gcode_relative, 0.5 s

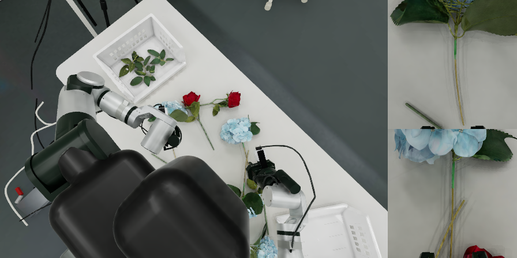R 357 -149 122, 24 43 -87, 88 -48 0, 27. L 167 200 162, 6 12 -99, 81 -59 -2, 24. Camera 153 20 1056, 13 13 -98, 72 -69 0

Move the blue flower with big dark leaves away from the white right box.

T1 G91 G1 X0.0 Y0.0 Z0.0 A0.0 B0.0 C0.0 S26.2
T2 G91 G1 X-2.4 Y-6.6 Z0.1 A-0.8 B-0.4 C0.7 S24.1
